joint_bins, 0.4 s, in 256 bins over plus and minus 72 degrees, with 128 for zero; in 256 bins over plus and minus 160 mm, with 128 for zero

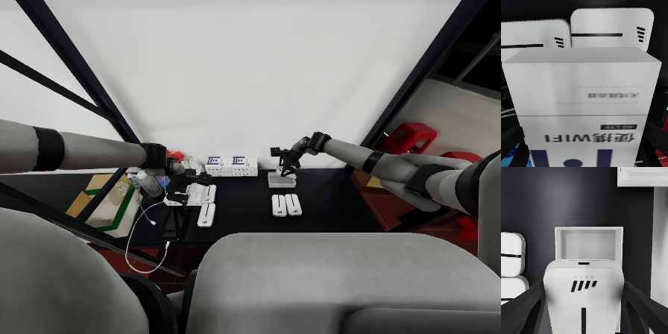R joints -40 39 -48 -95 -6 31 -66, 537 -98 101, 0 37 -93, 100 0 0, 63. L joints -83 66 -105 -102 13 20 -44, 383 312 129, 2 1 -100, -100 0 -2, 86. Torso joints 709. Base. Camera 62 62 609, 70 0 -72, 0 -100 0

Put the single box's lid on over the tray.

129 126 128 130 127 127 128 163 129 132 128 130 127 122 128 227 128 128 128 128
